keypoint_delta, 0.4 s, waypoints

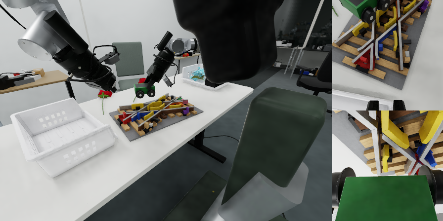R -106 279 810, -58 80 -16, 27 0 -96, 72. L -211 205 548, 33 79 52, 85 0 -53, 16. Camera 447, 0 48 88, 100 0 0

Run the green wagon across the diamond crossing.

R462512420502498409560498470 L500500500496500502504500497
